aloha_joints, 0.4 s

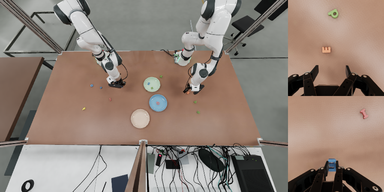R joints 30 7 6 -142 1 150 45, 392 -239 92, 1 3 -100, -17 -98 -3, 23. L joints -9 5 3 -148 4 151 -52, 438 490 74, -2 3 -100, 68 -74 -4, 74. Camera 854 30 1051, -33 -1 -94, 0 100 -1
[-0.162, 0.081, 0.059, -2.576, 0.065, 2.631, -0.900, 0.84, 0.524, 0.121, 0.099, -2.470, 0.025, 2.620, 0.782, 0.25]

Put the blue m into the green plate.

[-0.089, 0.160, 0.084, -2.574, -0.011, 2.733, -0.757, 0.83, 0.622, 0.259, 0.126, -2.282, -0.042, 2.546, 0.978, 0.00]
